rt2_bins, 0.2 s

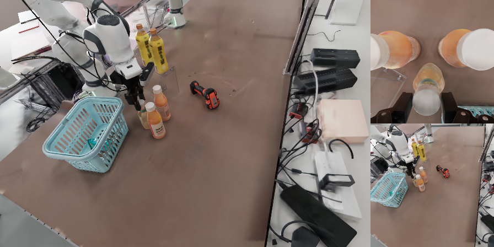R 383 -126 151, 0 0 -100, 21 -98 0, 40. Camera 874 -607 718, -33 57 -75, 92 38 -11

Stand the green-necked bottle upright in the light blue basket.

0 129 128 133 128 128 128 255
